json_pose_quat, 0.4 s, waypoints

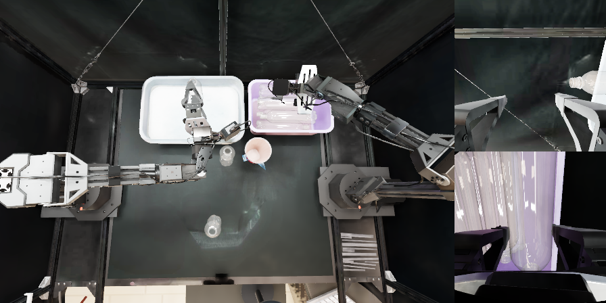R 348 -270 134, 39 2 -92, 92 -2 39, 50. L 265 79 300, 100 4 0, 0 1 -100, 66. Camera -2 0 857, 18 -3 -98, 0 -100 3
{"right": {"position": [0.348, -0.270, 0.134], "rotation": [0.134, 0.700, 0.686, 0.148], "gripper": 0.050}, "left": {"position": [0.265, 0.079, 0.300], "rotation": [0.511, -0.510, 0.492, -0.486], "gripper": 0.066}}

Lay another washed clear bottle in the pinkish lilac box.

{"right": {"position": [0.346, -0.275, 0.119], "rotation": [0.133, 0.703, 0.686, 0.130], "gripper": 0.025}, "left": {"position": [0.264, 0.078, 0.297], "rotation": [0.511, -0.510, 0.492, -0.485], "gripper": 0.067}}
